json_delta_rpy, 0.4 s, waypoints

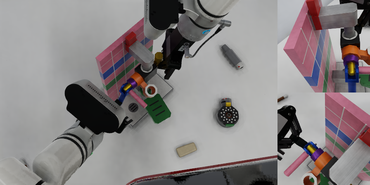R 407 -47 189, 4 30 -95, 98 -17 -1, 17. L 333 66 156, 56 -39 -73, -70 -69 -17, 0. Camera 100 55 831, 35 -6 -93, -16 -99 0

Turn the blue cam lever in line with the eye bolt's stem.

{"right": {"position": {"x": -0.3, "y": -0.3, "z": -0.2}, "grip": 0.00}, "left": {"position": {"x": 5.2, "y": -5.8, "z": -4.7}, "rotation": {"roll": 0.0, "pitch": -0.2, "yaw": -0.1}}}
